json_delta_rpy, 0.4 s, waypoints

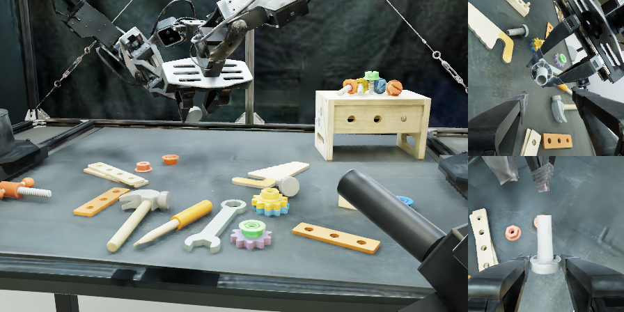R 38 62 115, 53 40 -75, 58 -82 -3, 30. L 88 116 158, -57 -75 -34, -64 16 75, 42. Camera -755 -118 270, 95 13 -27, 13 -99 0

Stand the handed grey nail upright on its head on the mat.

{"right": {"position": {"x": -1.2, "y": 0.7, "z": 7.5}, "rotation": {"roll": 0.9, "pitch": -0.4, "yaw": 0.3}, "grip": 0.00}, "left": {"position": {"x": 0.1, "y": 0.1, "z": -0.3}, "grip": 0.67}}
